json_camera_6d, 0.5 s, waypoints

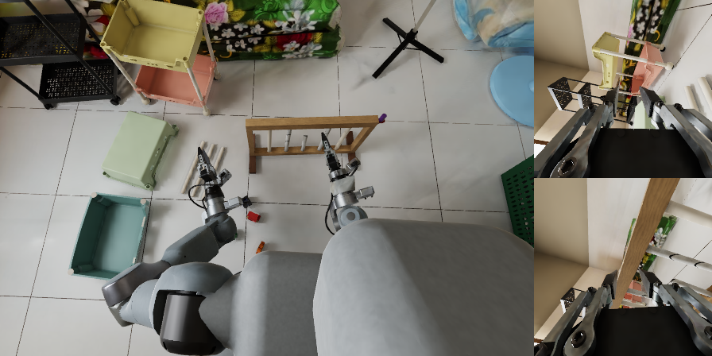R 194 -139 981, -27 -93 24, 32 15 94, 41. L -238 -98 1053, -30 -92 24, 19 18 96, 36. Camera 1201, 0 -28 -96
{"right": {"position": [0.194, -0.139, 0.981], "rotation": [0.910, -0.328, -0.253, 0.316, 0.155, 0.936], "gripper": 0.041}, "left": {"position": [-0.238, -0.098, 1.053], "rotation": [0.934, -0.336, -0.122, 0.192, 0.184, 0.964], "gripper": 0.036}}

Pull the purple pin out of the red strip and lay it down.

{"right": {"position": [0.280, -0.130, 0.960], "rotation": [0.563, -0.583, -0.587, 0.661, -0.110, 0.743], "gripper": 0.040}, "left": {"position": [-0.085, -0.122, 0.985], "rotation": [0.999, -0.043, 0.004, 0.009, 0.276, 0.961], "gripper": 0.035}}
